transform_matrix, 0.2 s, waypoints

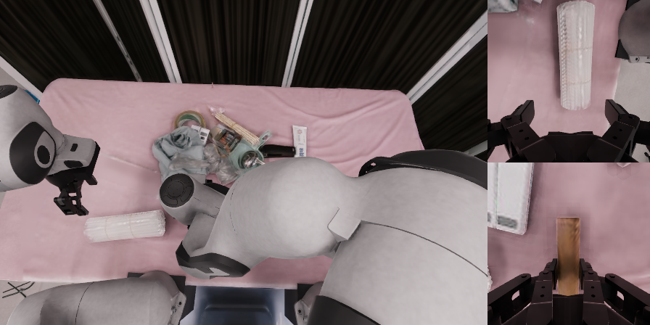R 225 133 37, 1 -1 -100, 4 -100 1, 25. L 240 412 175, -29 -5 -96, -94 -16 29, 85. Camera 89 4 855, 38 1 -93, 6 -100 1
right matrix: 0.999 0.040 0.005 0.225 0.040 -0.999 -0.006 0.133 0.005 0.006 -1.000 0.037; gripper: 0.025
left matrix: 0.166 -0.944 -0.286 0.240 -0.986 -0.158 -0.050 0.412 0.002 0.290 -0.957 0.175; gripper: 0.085

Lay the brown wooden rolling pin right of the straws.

right matrix: 0.999 0.046 0.004 0.227 0.046 -0.999 -0.003 0.144 0.004 0.003 -1.000 0.024; gripper: 0.000
